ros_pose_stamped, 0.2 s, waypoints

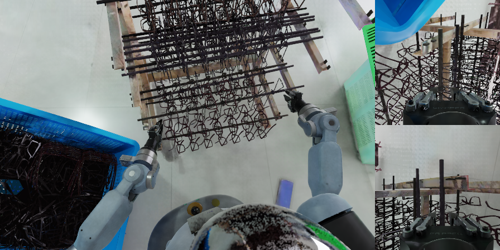R 458 -576 476, 79 -19 -59, -58 8 -81, 25. L 508 13 495, 74 -48 -47, 48 -10 87, 26. Camera 122 37 1389, 35 -13 -93, -35 -94 0
right_pose: {position: {x: 0.4584, y: -0.5762, z: 0.4759}, orientation: {x: -0.570, y: 0.685, z: -0.365, w: 0.270}}
right_gripper: {position: 0.0250}
left_pose: {position: {x: 0.5075, y: 0.0128, z: 0.4945}, orientation: {x: 0.711, y: 0.477, z: 0.206, w: 0.473}}
left_gripper: {position: 0.0259}

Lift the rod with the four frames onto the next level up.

right_pose: {position: {x: 0.4587, y: -0.5762, z: 0.4755}, orientation: {x: -0.567, y: 0.688, z: -0.366, w: 0.268}}
right_gripper: {position: 0.0264}
left_pose: {position: {x: 0.5361, y: 0.0004, z: 0.4737}, orientation: {x: 0.710, y: 0.524, z: 0.200, w: 0.425}}
